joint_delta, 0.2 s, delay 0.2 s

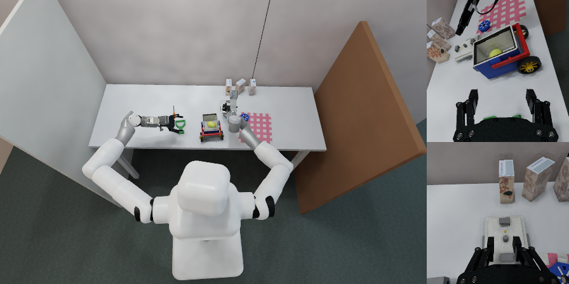R joints 55 34 -61 -84 85 22 -48, 674 -153 106, 87 3 -50, 0 -100 -6, 28. L joints -86 52 103 -73 -54 -25 -51, 518 131 141, 18 -89 -43, -89 3 -45, 70. Camera -180 -25 1245, 46 -2 -89, -3 -100 1

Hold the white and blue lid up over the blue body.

R493476496551456503533501 L500500500500500500500501
